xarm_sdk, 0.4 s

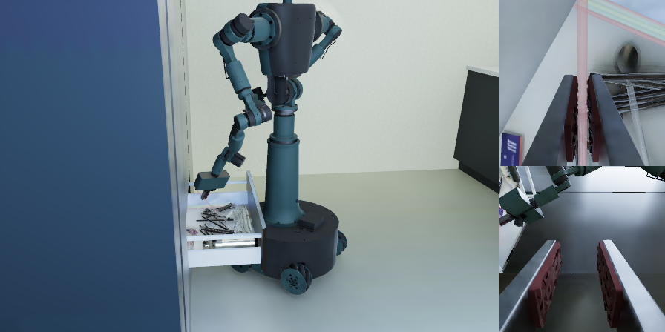R 320 -55 417, -28 96 -1, -1 0 100, 21. L 269 349 103, 47 1 -88, -30 -94 -17, 5. Base. Camera -981 1770 943, 54 -77 -34, -82 -57 0
right.set_servo_cartesian([319.8, -55.3, 417.0, 90.3, 0.6, -163.8])
right.set_gripper_position(205)
left.set_servo_cartesian([269.4, 348.7, 103.1, -169.3, -26.1, -22.6])
left.set_gripper_position(46)
base.move(0.0, 0.0, 0.0)

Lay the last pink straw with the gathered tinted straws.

right.set_servo_cartesian([319.7, -55.3, 416.9, 90.3, 0.6, -163.7])
right.set_gripper_position(200)
left.set_servo_cartesian([289.8, 309.6, 99.1, -194.1, -15.8, 21.7])
left.set_gripper_position(28)
